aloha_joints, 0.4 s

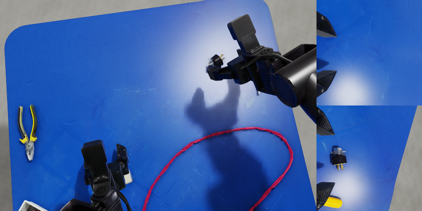R joints -24 -31 38 -77 -40 46 -3, 499 -216 80, 45 18 -87, 36 -93 0, 86. L joints 12 22 -37 -91 42 13 41, 306 144 23, 59 6 -81, 11 -99 1, 65. Camera 174 17 1028, 23 -3 -97, -15 -99 0
[0.210, 0.382, -0.643, -1.580, 0.734, 0.223, 0.713, 0.63, -0.425, -0.547, 0.670, -1.336, -0.702, 0.803, -0.045, 0.84]

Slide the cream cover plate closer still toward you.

[0.230, 0.370, -0.652, -1.543, 0.709, 0.174, 0.697, 0.62, -0.443, -0.522, 0.686, -1.273, -0.678, 0.769, -0.024, 0.83]
